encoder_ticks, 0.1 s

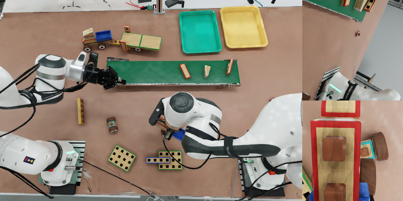R joints 55 -1 19 -139 5 138 10, 114 -59 170, -6 3 -100, 87 -49 -7, 53. L joints -17 -11 -4 -155 -91 112 26, 317 166 271, -11 -94 -32, 40 -34 85, 0. Camera -22 4 1024, 31 4 -95, 1 -100 -4
2676,2040,2265,462,2102,3620,2164,53,1854,1919,2003,284,1013,3323,2349,0

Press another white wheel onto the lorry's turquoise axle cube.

2690,2033,2275,414,2065,3597,2085,12,1853,1925,2001,290,1014,3324,2348,0
